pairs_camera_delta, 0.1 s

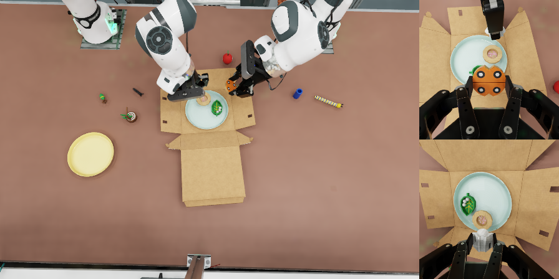R -54 -201 922, 20 14 97, -97 15 18, 41. L 84 -200 877, -62 22 75, 2 -96 29, 55. Camera 927, 0 -32 -95

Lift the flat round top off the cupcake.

R: position x=+23 y=+7 z=+11 rotation rx=+0.7 ry=-7.5 rz=+7.7 grip=-14 | L: position x=+5 y=-5 z=-2 rotation rx=-1.1 ry=+0.8 rz=+0.6 grip=-14
